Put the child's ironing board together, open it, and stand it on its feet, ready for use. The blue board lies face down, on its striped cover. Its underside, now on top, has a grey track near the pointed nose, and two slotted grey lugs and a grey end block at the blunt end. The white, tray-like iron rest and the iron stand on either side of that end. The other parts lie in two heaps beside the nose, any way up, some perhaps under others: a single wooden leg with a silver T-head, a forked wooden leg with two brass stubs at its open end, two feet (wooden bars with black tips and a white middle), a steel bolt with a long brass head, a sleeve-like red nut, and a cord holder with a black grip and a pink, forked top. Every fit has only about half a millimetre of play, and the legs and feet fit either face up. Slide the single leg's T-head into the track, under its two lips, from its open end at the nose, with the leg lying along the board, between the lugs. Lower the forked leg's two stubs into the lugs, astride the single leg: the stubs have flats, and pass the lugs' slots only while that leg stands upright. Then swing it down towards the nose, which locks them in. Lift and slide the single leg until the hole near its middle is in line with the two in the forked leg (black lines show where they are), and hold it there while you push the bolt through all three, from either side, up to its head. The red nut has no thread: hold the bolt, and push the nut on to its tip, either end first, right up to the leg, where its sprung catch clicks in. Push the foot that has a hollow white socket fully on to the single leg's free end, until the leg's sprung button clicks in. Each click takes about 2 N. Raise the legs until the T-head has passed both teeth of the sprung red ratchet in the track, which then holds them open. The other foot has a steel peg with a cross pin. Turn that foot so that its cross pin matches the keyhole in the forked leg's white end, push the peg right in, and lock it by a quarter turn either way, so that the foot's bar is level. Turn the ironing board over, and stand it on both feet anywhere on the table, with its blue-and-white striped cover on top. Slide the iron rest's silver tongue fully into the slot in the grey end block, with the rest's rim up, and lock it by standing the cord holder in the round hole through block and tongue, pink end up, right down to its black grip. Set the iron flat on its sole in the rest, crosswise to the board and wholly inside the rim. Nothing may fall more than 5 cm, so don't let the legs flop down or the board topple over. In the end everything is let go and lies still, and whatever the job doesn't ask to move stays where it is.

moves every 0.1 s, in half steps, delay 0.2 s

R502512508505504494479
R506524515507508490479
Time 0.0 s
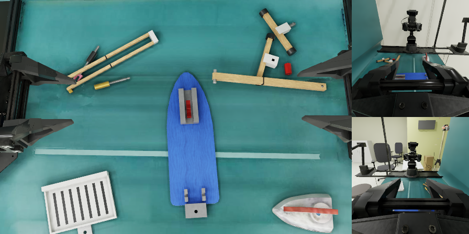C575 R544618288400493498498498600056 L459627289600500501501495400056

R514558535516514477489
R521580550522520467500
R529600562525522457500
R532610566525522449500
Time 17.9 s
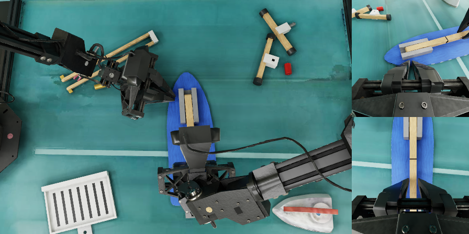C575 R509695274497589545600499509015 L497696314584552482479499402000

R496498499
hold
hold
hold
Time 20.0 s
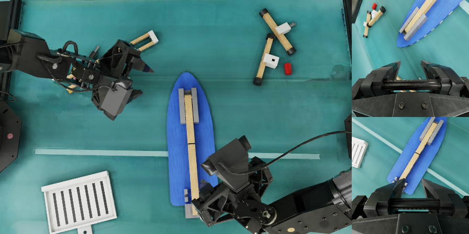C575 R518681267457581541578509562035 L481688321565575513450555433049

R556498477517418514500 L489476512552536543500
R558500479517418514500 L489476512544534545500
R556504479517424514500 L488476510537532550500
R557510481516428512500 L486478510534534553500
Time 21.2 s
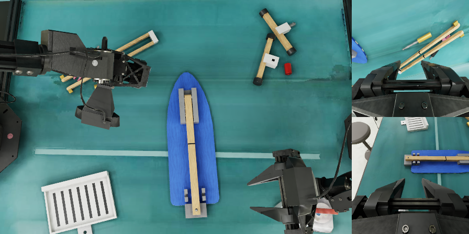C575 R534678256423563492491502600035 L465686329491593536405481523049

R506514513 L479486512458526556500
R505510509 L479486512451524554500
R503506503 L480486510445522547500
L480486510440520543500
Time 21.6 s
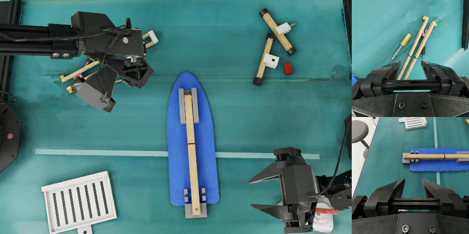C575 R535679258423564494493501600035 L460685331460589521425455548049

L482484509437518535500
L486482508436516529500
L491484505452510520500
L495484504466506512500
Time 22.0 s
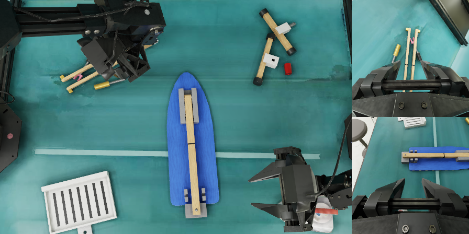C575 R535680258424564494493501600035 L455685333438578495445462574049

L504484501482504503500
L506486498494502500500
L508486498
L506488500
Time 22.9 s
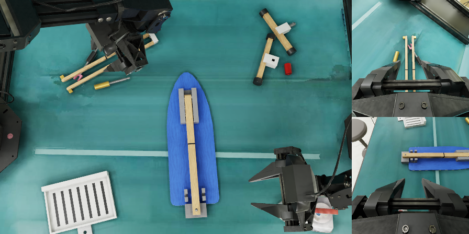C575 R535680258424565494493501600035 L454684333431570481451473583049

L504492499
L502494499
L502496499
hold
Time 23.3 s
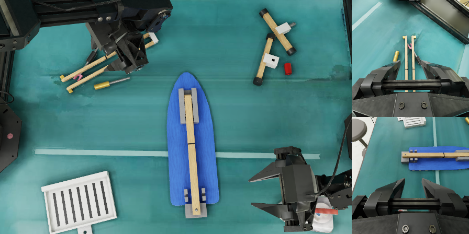C575 R535680258424565495493501600035 L454683334432571482450474583049

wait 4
L501508502
L499514502
L497532505
L495546506
L491556505
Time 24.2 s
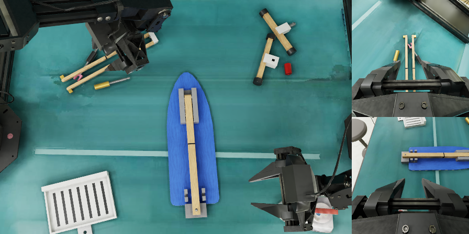C575 R535680258424565495493501600035 L455683334433572482450474583049

L487558506497498505500
L487552504497498505500
L485546506497498505500
L482538503498498507500
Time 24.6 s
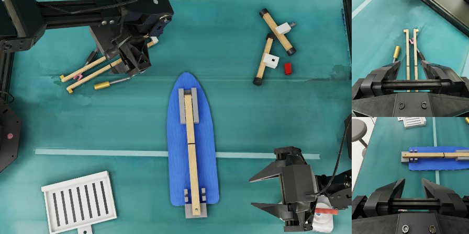C575 R535680258424565495493501600035 L456690334434573483451474583049

L484530503498498507500
L484522501496496507500
L484520503498498507500
L486518502498498507500
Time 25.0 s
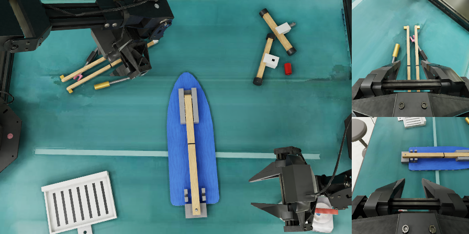C575 R535680258424565495493501600035 L456693335434573483451474583049

L486516502497498505500
L486516502497498505500
L486514502497496505500
L488510501
L492506500
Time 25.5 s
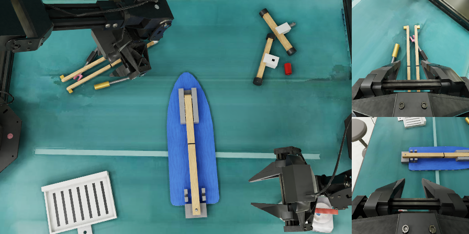C575 R535680258424565495493501600035 L455694335433572483451474583049

L496504499
hold
hold
hold
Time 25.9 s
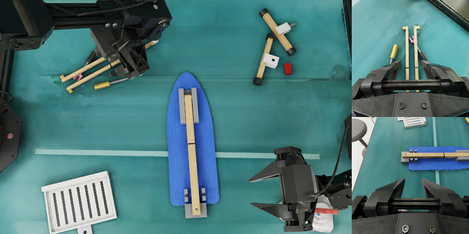C575 R535680258424565495493501600035 L454695335432571481450474583049

hold
L500500500502502499460
L500500500500500500460
L500500500500500500464
L502500499500500500470
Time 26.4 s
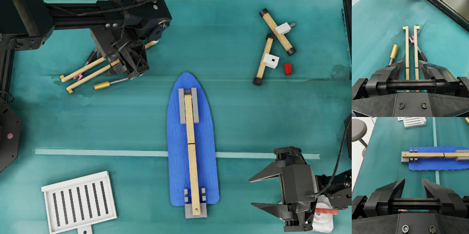C575 R535680258424565494493501600035 L454696335432571481450474583033

L502498499500500500470
L500500500500500500470
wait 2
L500490500
L500482500
L502460499
L502438501
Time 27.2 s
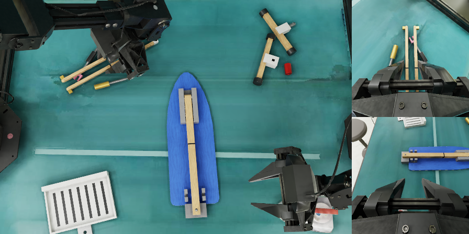C575 R535680258424565494493501600035 L453695335432571481451474583030

L514422490508498493490
L527418480515494487490
L549428448527488478490
L564438421535484471490
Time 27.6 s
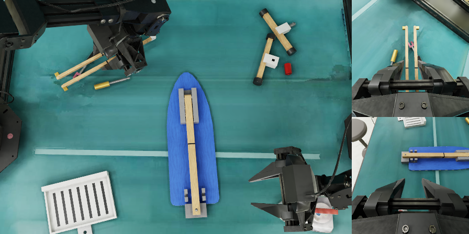C575 R535680258424565494493501600035 L453687334432570481449473582030

L577448400542482465490
L579452392543478462490
L579456392543478462490
L579454392545478462490
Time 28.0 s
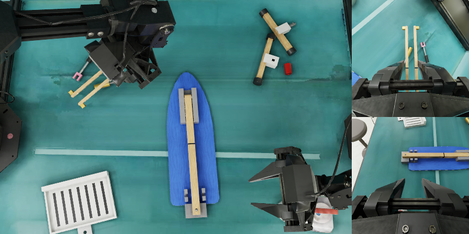C575 R535680258424565494493501600035 L464678321445583491435464567030

L579456392545478462490
L581454393545478460490
L585450392545478460490
L588446393544480458490
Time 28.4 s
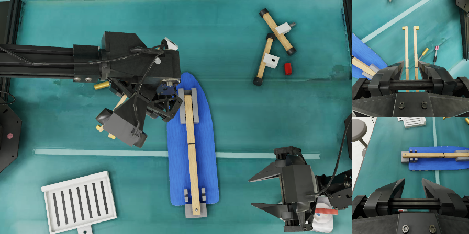C575 R535680258424565494493501600035 L476673303462592509418461543030

L588448393545480460490
L585454392545478462490
L585456392545478462490
L585452392545478462490
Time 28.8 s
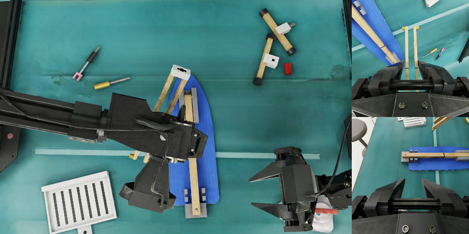C575 R535680258424565494493501600035 L490665285479592532406472519030

L575456401542480465490
L567460408539482468490
L546474430530488475490
L529488450524490481490
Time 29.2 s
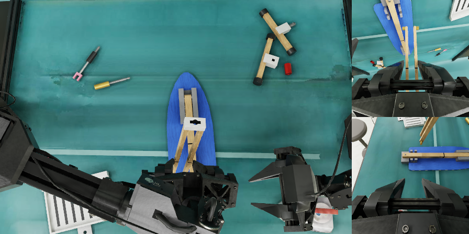C575 R535680258424565494493501600035 L503659267490583555401488500030

L518500470519494486490
L511508482516498491490
L508510485515500494490
L508510483513500494490
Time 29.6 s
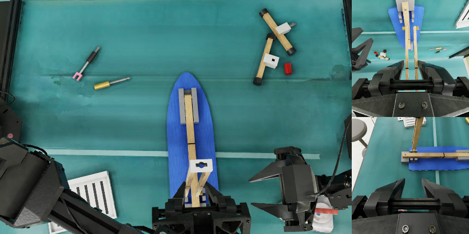C575 R535680258424565494493501600035 L508660259493574566400496494030

L505504482508502493490
L504498484506502492490
L505492490504502493490
L505490494502502493490
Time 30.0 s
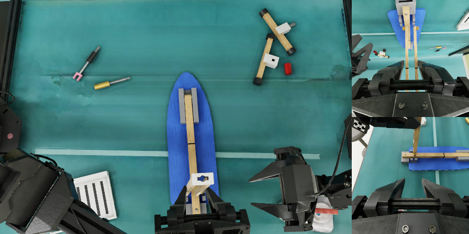C575 R535680258424565495493501600035 L508664257492569572400496493030

L504488493500502494490
L505484494498502492490
L505484494498502494490
L505486494500502494490
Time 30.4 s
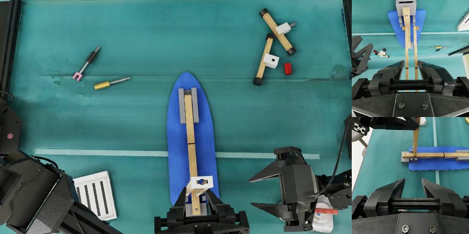C575 R535680258424565495493501600035 L508665257492568573400496493030

L505484494500502494490
L502486493
L503486497
L502488499
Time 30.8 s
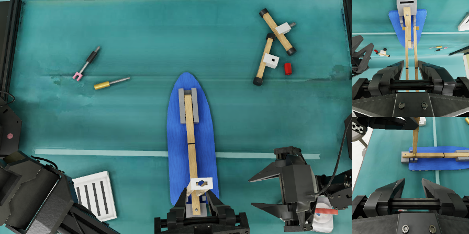C575 R535680258424565495493501600035 L508665257493568573400497494030

L501494502
L501494502
L500496500
L499496502
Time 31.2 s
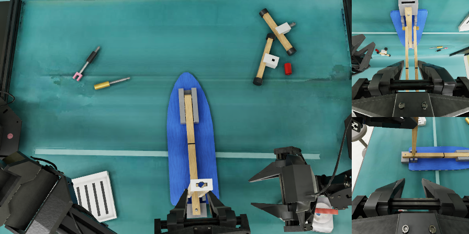C575 R535680258424565495493501600035 L509664256495568573400499494030

hold
hold
hold
hold
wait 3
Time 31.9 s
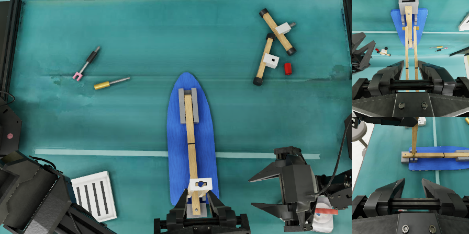C575 R535680258424565495493501600035 L509663256495569573400499494030

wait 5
L502500499
hold
L504502499
L504504499
L504510499
L504510501
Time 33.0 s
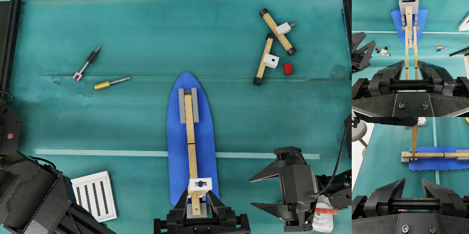C575 R535680258424565495493501600035 L509663256495569572400499494030

L504514501502500499490
L504518501
L502518501
L501520502
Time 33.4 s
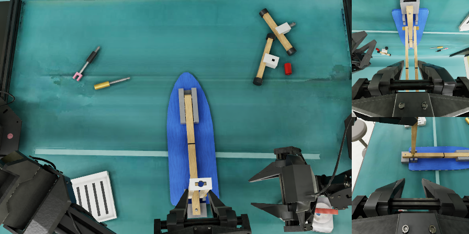C575 R535680258424565495493501600035 L509662256496569572400501494030

L501520502
L500518500
L498516501
L498518501
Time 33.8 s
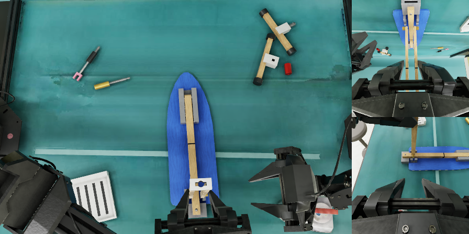C575 R535680258424565495493501600035 L509663256496569572400501494030

L500514500
L500512500
L500512500
L501510502
L500508500
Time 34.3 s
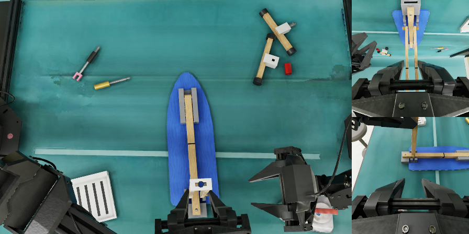C575 R535680258424565495493501600035 L509664256496569573400501494030

L500508500
L501504502
hold
hold
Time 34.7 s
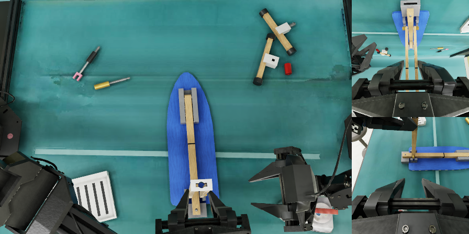C575 R535680258424565495493501600035 L509665256495568573400500494030

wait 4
L500502500
L501504502
L500504500
L498504501
L498504501
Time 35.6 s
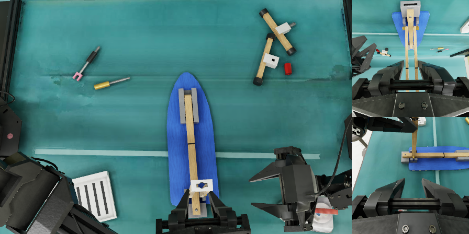C575 R535680258424565495493501600035 L509666256496568573400500494030

hold
L496500501
hold
L500498500
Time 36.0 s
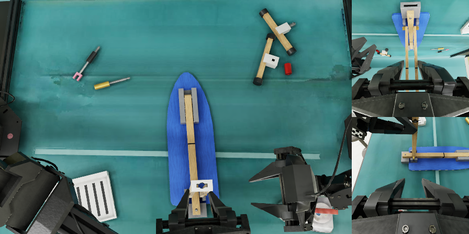C575 R535680258424565495493501600035 L509667256495568573400500494030

L500496500
L500496500
L502496499
L502496499
L502496499
L500500500
L499502498
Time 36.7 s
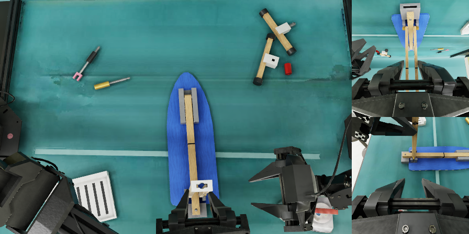C575 R535680258424565494493501600035 L509667256495568573400500494030

L500502500
L498502501
L498504501
L498504501
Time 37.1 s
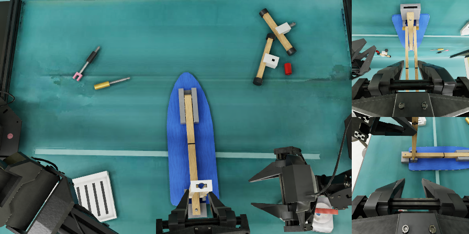C575 R535680258424565494493501600035 L509668256495568573400500494030

L500502500
L501502502
L500502500
L500504500
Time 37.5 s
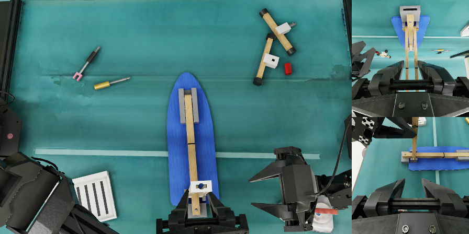C575 R535680258424565494493501600035 L509669256495568573400500494030

L500504500
L500510500
L500510500
L500512500
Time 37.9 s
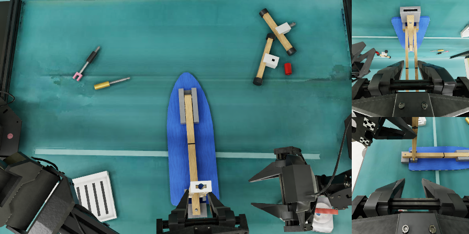C575 R535680258424565494493501600035 L509670256495568573400500494030

L498510501
L498508501
L500504500
hold
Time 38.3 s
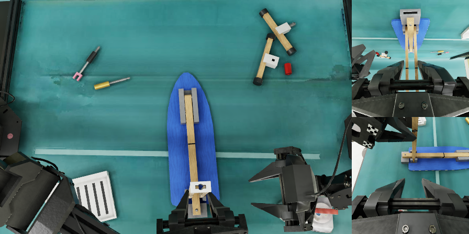C575 R535680258424565494493501600035 L509671256495568573400500494030

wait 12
L500502506494498502490
L501502512488498501490
L501502525473498500490
L499504534460500497490
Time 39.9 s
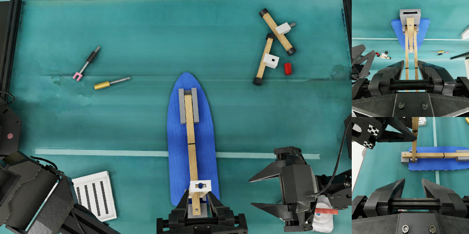C575 R535680258424565494493501600035 L509671257495569572400500494030

L500508542449500498490
L498510542447498497490
L498516542445498497490
L498518542444500495490
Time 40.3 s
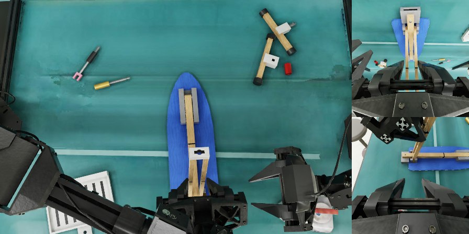C575 R535680258424565494493501600035 L509672263496585553400499493030

L496522537444502495490
L497526534445502497490
L498526528447502497490
L497528526447502497490
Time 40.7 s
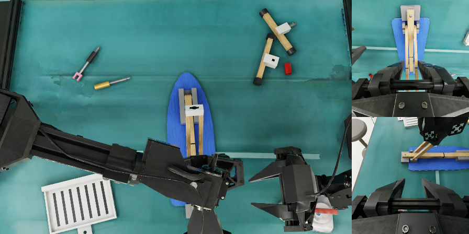C575 R535680258424565494493501600035 L509676271497597522400498493030

L496528522444502495490
L497532518444500495490
L496534516444500495490
L500534513444500495490
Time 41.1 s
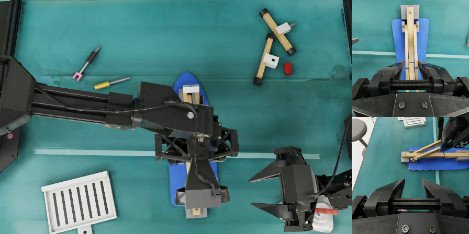C575 R535680258424565494493501600035 L508682277498599489400498494030

L501536510447500497490
L502540508447498497490
L501538504456498498490
L502532499462500499490
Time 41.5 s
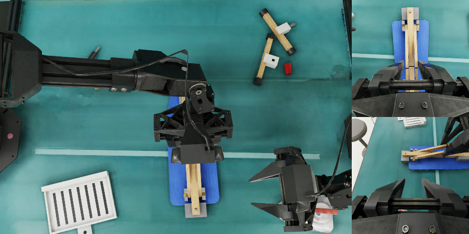C575 R535680258424565494493501600035 L508687281501591459400499495030

L501522496473500500490
L500516494480500502490
L500508492488500501490
L499506490492502500490
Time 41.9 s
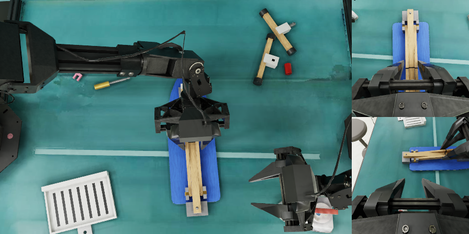C575 R535680258424565494493501600035 L508692283504582442400500493030

L502502491
L502502491
L502502491
L502502491
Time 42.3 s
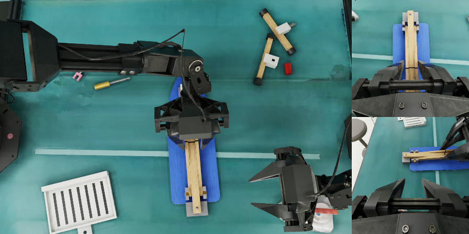C575 R535680258424565494493501600035 L508692283504580440400499493030

L502502493
L503500495
L503498495
hold
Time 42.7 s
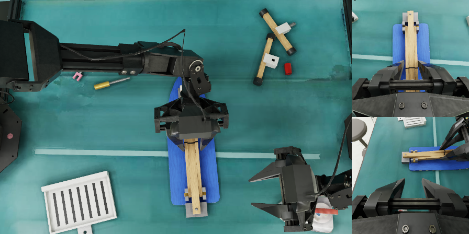C575 R535680258424565494493501600035 L508693282503579439400499493030

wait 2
R494500500500508500500 L501498498500500500521
R487498500498516499500 L501500498500500500521
R473496493495534497500 L499498498500500500517
R462498490492550494500 L498496501
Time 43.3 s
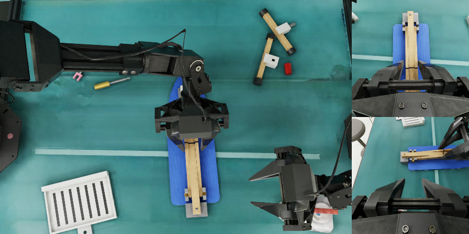C575 R535680259424565497496501600035 L508692282503579438400499494040

R454500486490566493500 L500480506
R452502487487576491500 L498462509
R454502484488580489500 L493444519501492498500
R455502482488578489500 L489428528501486496500
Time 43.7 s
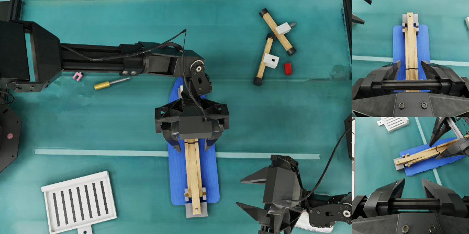C575 R529681258429569518528504596035 L508692281502578438400498494049

R455502480486578489500 L468440541498466492482
R453500480487578491500 L447460553493446492482
R451498483487580491500 L432478566492428488490
R450498487487582491500 L423490571492420488500
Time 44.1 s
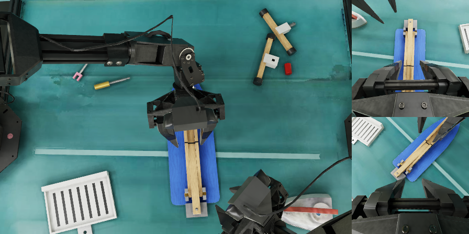C575 R521683256450575543570505572035 L505683284511577438401500483038

R452496487487578491500 L414498571492418488500
R454494486487574491500 L413502567492418488500
R463490488490556495500 L411506566490418488500
R474488491493540496500 L409508566488416489500
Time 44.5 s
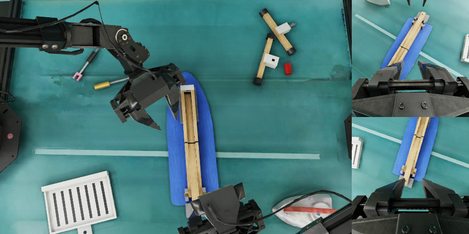C575 R514684253481581555595502531035 L492681296545572447420506441032

R485486492494520502500 L407510567489416491500
R490484493495508504500 L406514565487416491500
R490482495497502505500 L404514563487416491500
R493482496 L403516562485416492500
